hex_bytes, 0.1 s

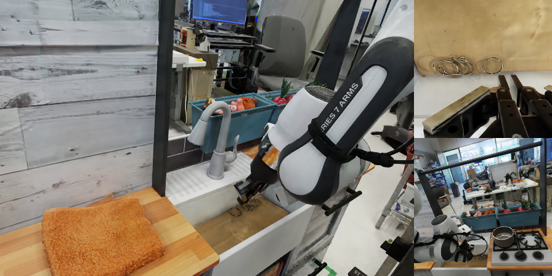R 153 435 548, -20 94 27, -79 0 -61, 11. Camera 519, 6 44 89, 99 -13 0

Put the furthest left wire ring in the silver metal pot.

80580A822800800800DE0
